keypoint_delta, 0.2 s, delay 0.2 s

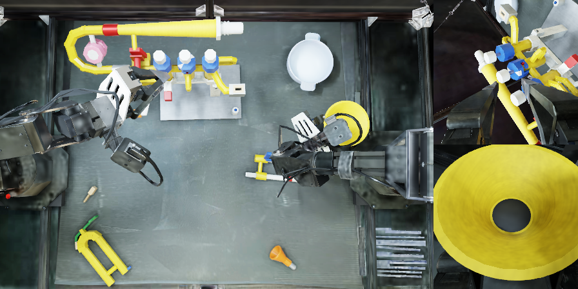R 318 803 107, 76 50 43, 49 0 -87, 42. L -90 548 153, 69 57 45, -47 82 -31, 28. Camera 857, 2 100 8, 100 -2 0

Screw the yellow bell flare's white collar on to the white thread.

R489441521485533471444538545 L500500500498504499502497501
